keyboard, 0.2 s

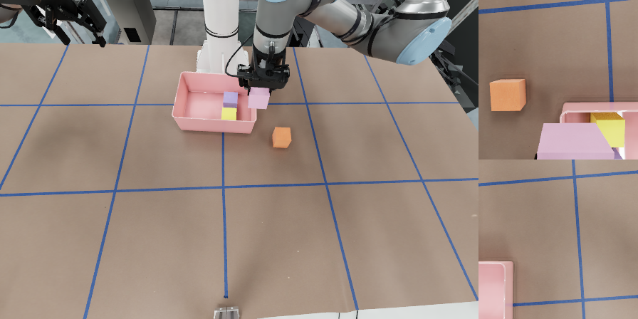R -378 342 473, 0 100 0, -100 0 2, 88. L 83 451 436, 1 99 10, -100 0 4, 61. Camera 698, 4 91 41, 100 -5 0

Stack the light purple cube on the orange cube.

L> d43 f47 s11 x40
